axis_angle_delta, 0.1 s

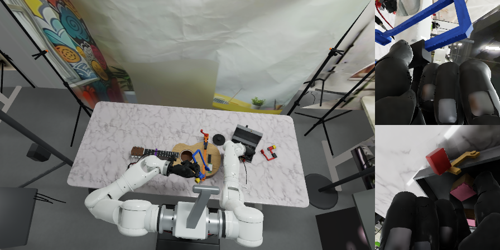R 505 -361 19, 25 11 -96, -15 99 7, 33, tips 13 -135 209, 28 -161 197, 12 -122 113, 25 -126 115, 25 -115 98. L 301 -12 293, 48 -65 -59, -35 -76 55, 16, tips -9 154 187, 1 166 190, -9 130 109, -4 126 98, 9 126 85. Camera -80 13 1416, 50 3 -87, 7 -100 0

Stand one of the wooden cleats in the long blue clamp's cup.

right position: 0.0 0.0 0.0; gripper: 3.7; thumb: 0.0 0.0 0.0; index: 0.0 0.0 0.0
left position: 0.0 0.0 0.0; rotation: 0.56 -0.80 0.22 0.1; gripper: 0.0; thumb: 0.0 0.0 0.0; index: 0.0 0.1 0.0; ring: 0.0 0.0 0.0
